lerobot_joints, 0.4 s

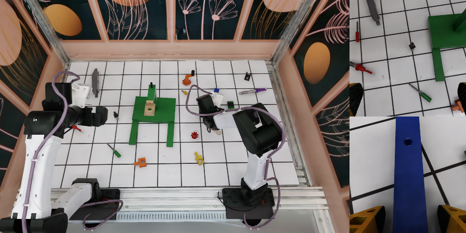R joints 26 110 50 7 29 33, 408 -198 17, 68 -21 -70, -30 -95 -1, 53. L joints -1 57 71 -67 4 5, 245 287 277, 60 -9 -79, -14 -99 1, 93. Camera -167 -5 967, 49 -1 -87, -1 -100 1
{"right_j1.pos": 26.4, "right_j2.pos": 109.7, "right_j3.pos": 49.5, "right_j4.pos": 7.0, "right_j5.pos": 29.0, "right_j6.pos": 33.5, "right_grip.pos": 57, "left_j1.pos": -1.4, "left_j2.pos": 57.4, "left_j3.pos": 71.5, "left_j4.pos": -66.7, "left_j5.pos": 4.3, "left_j6.pos": 5.0, "left_grip.pos": 100}

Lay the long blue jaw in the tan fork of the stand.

{"right_j1.pos": 26.4, "right_j2.pos": 109.7, "right_j3.pos": 49.8, "right_j4.pos": 6.5, "right_j5.pos": 28.4, "right_j6.pos": 33.2, "right_grip.pos": 59, "left_j1.pos": -1.4, "left_j2.pos": 57.4, "left_j3.pos": 71.5, "left_j4.pos": -66.7, "left_j5.pos": 4.3, "left_j6.pos": 5.0, "left_grip.pos": 100}
